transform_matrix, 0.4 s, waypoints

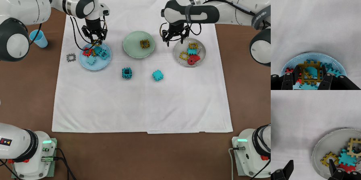R 536 -183 74, -26 -7 -96, 18 -98 3, 76. L 571 258 57, -23 5 -97, -23 -97 0, 50. Camera -86 26 1031, 34 1 -94, -1 -100 -2
right matrix: 0.950 0.176 -0.258 0.536 0.163 -0.984 -0.071 -0.183 -0.267 0.026 -0.963 0.074; gripper: 0.076
left matrix: 0.944 -0.232 -0.233 0.571 -0.226 -0.973 0.054 0.258 -0.239 0.002 -0.971 0.057; gripper: 0.050

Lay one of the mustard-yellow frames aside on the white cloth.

right matrix: 0.929 0.049 -0.366 0.575 0.027 -0.997 -0.066 -0.299 -0.368 0.051 -0.928 0.064; gripper: 0.075
left matrix: 0.970 -0.238 -0.044 0.584 -0.238 -0.971 0.011 0.361 -0.045 0.000 -0.999 0.063; gripper: 0.030
